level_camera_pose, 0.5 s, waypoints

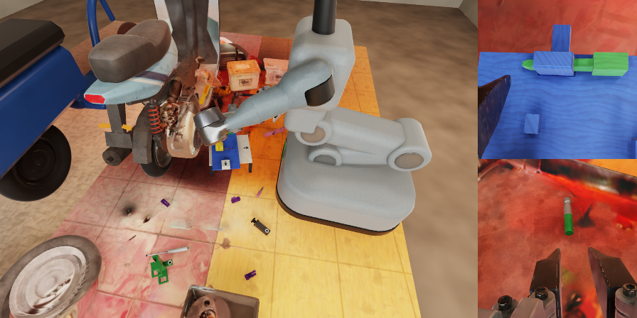R 125 1081 1481, -33 60 73, 91 0 41, 21. L -69 975 1044, -19 80 57, 98 11 17, 90. Camera 1126, 0 76 65, 100 0 0
R531770620467560573591500541021 L483744511481580557598511517090

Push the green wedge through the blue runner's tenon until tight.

R531770620467560573591500541020 L483746513481580557598510518090
